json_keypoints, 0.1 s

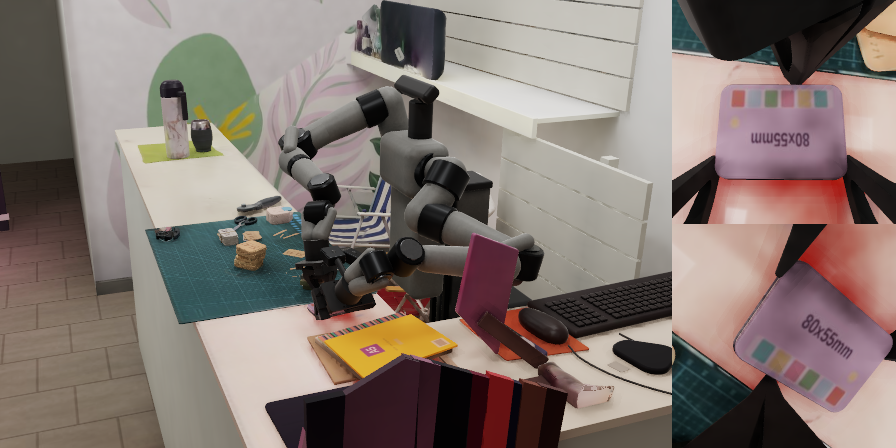R 322 232 13, -3 27 -96, 73 67 16, 0. L 320 300 14, 9 -65 -75, -99 -14 0, 78. Camera 819 1704 757, -32 -88 -34, -94 34 0
{"right": {"points": [325.5, 199.7, 128.3, 314.3, 225.3, 11.2, 328.8, 238.7, 14.4]}, "left": {"points": [308.3, 378.0, 104.9, 271.1, 293.1, 14.2, 368.1, 307.0, 14.3]}}

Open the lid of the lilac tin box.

{"right": {"points": [324.8, 203.4, 129.3, 312.3, 232.2, 13.1, 327.3, 245.1, 16.4]}, "left": {"points": [308.3, 377.7, 104.6, 272.1, 292.9, 14.3, 366.5, 306.3, 14.2]}}
